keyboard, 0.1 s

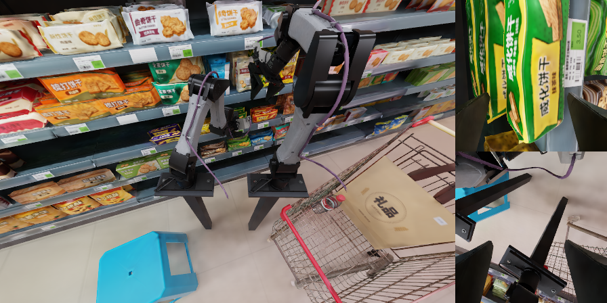R 126 335 533, -44 89 16, 84 34 43, 79. L 18 639 706, 41 53 75, 21 74 -64, 86. Camera 441, -1 79 61, 100 1 0

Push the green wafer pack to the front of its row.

L> d4 r1 w1
